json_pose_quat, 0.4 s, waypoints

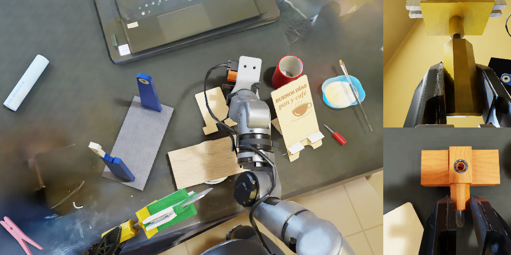R 386 -266 19, 48 -35 -80, -61 -79 -2, 18. L 202 109 243, 37 -78 51, 17 -48 -86, 26. Camera 96 35 979, 26 -15 -95, -49 -87 0
{"right": {"position": [0.386, -0.266, 0.019], "rotation": [0.091, 0.897, -0.310, 0.301], "gripper": 0.018}, "left": {"position": [0.202, 0.109, 0.243], "rotation": [0.168, -0.123, 0.481, -0.852], "gripper": 0.026}}

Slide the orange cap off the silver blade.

{"right": {"position": [0.390, -0.259, 0.021], "rotation": [0.094, 0.904, -0.288, 0.301], "gripper": 0.043}, "left": {"position": [0.203, 0.110, 0.239], "rotation": [0.166, -0.134, 0.490, -0.845], "gripper": 0.000}}
